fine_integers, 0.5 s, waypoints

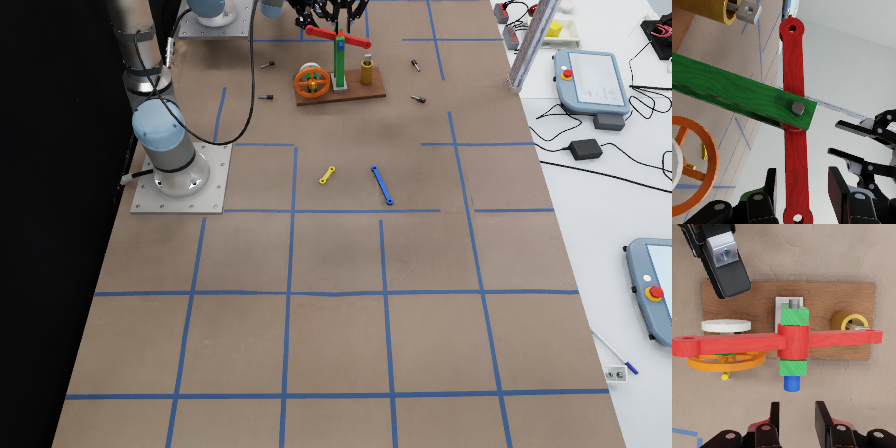R 453 -49 251, -1 -3 -100, 99 15 -1, 29. L 384 38 211, 49 -87 -10, 34 8 94, 39. Camera 426 -1138 1018, 0 51 -86, 100 -1 0
45266,-4925,25121,20413,23644,-455,2936,38424,3848,21110,15242,6923,1297,3950

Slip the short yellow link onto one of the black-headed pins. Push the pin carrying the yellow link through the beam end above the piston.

43800,-17489,17052,22874,19717,-3860,2871,45898,8451,17870,16242,11775,-978,4004
